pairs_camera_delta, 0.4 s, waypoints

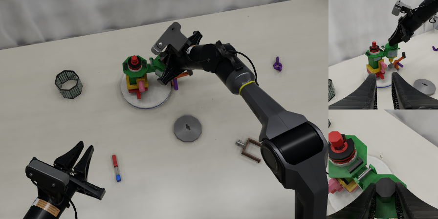R 5 -139 971, -50 -12 86, 58 -78 23, 20. L -169 86 775, 39 -75 53, 92 36 -17, 17. Camera 986, 0 -42 -91

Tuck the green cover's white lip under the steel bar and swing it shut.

R: position x=+5 y=+2 z=+7 rotation rx=-1.3 ry=-9.6 rz=+3.9 grip=-20 | L: position x=+0 y=+0 z=+0 grip=+1
